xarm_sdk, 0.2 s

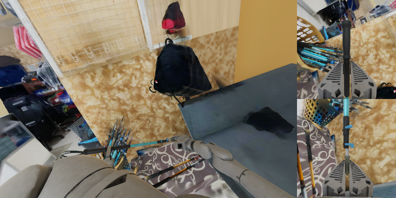R 538 317 490, 41 77 -48, 58 19 79, 13. L 167 610 683, 61 78 -9, 35 -17 92, 27. Base. Head 35 27. Camera 16 44 1152, 73 57 -38, 51 -82 -26
right.set_servo_cartesian([538.1, 317.0, 489.7, 121.3, -21.8, 139.1])
right.set_gripper_position(91)
left.set_servo_cartesian([166.9, 609.7, 682.8, 95.6, -21.9, 139.9])
left.set_gripper_position(190)
base.move(0.0, 0.0, 0.0)
head.move(35.0, 27.2)

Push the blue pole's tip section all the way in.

right.set_servo_cartesian([530.9, 323.3, 492.6, 121.2, -21.7, 139.7])
right.set_gripper_position(58)
left.set_servo_cartesian([166.9, 609.7, 682.8, 95.6, -22.0, 139.9])
left.set_gripper_position(0)
base.move(-0.1, -0.1, 0.0)
